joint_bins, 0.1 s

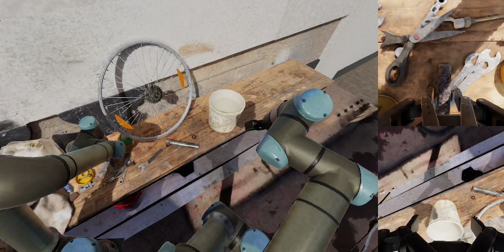R joints 46 -128 110 -95 -71 -40, 370 -357 420, 48 -1 -88, -1 100 -2, 87. L joints 82 -76 122 -137 -91 -36, 489 372 26, 0 0 -100, -48 88 0, 39. Camera -71 -55 980, 63 -3 -77, -4 -100 1

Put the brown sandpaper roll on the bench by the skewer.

128 128 128 128 128 128 254 128 128 128 128 128 128 103
